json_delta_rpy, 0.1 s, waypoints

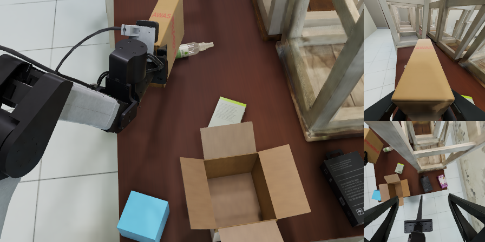R 278 -360 496, 48 0 -88, -1 -100 0, 98. L 563 77 215, 92 -21 -32, -20 -98 7, 46. Camera 0 -4 850, 51 2 -86, 1 -100 -1

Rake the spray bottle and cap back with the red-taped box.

{"right": {"position": {"x": -0.1, "y": 0.1, "z": 0.1}}, "left": {"position": {"x": 49.7, "y": -18.1, "z": -9.0}, "rotation": {"roll": -0.3, "pitch": -0.9, "yaw": -0.5}, "grip": 0.00}}
